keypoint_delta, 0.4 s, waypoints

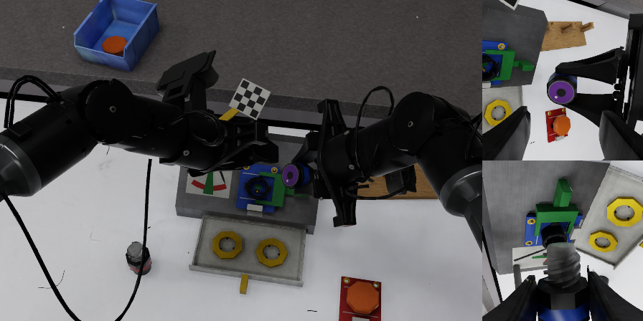R 85 587 393, -46 84 28, 9 36 -93, 34. L 13 517 376, 69 67 27, 72 -64 -27, 50. Camera 758, 0 81 58, 100 0 0

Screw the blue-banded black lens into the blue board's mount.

R489485491489499477479476540 L501505498500501496501502496
